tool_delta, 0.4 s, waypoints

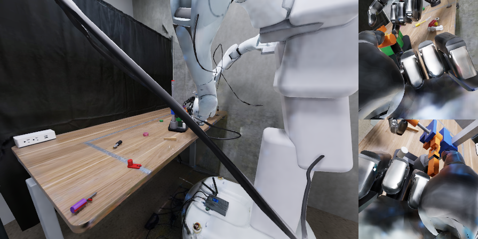R 34 154 887, -66 6 -75, -3 -100 -6, 30, tips -23 -141 244, -22 -181 244, -5 -143 145, 21 -138 143, 37 -147 131. L 61 157 797, -10 -38 92, 33 86 39, 12, tips -39 156 227, -40 180 226, -20 155 132, 0 156 130, 15 166 116. Camera 294, 0 26 97, 100 0 0

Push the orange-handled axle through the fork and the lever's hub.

R500500500500500500502t500500500i500500500m500500500r500500500 L500500501500500501488t500499500i500500500
